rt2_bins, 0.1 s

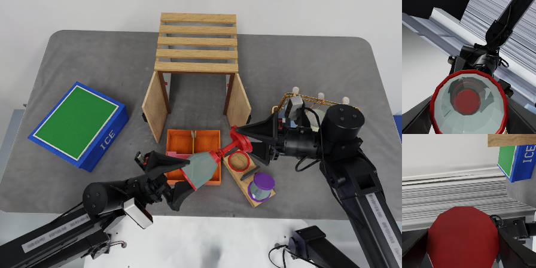R 208 -84 361, 13 98 -13, -8 -12 -99, 66. L 134 19 346, 17 -90 40, -44 -43 -79, 62. Camera 1 1 855, 40 0 -92, 2 -100 1

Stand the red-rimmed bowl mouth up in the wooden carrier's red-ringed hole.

0 128 127 128 128 128 128 143 127 128 128 128 128 128 143
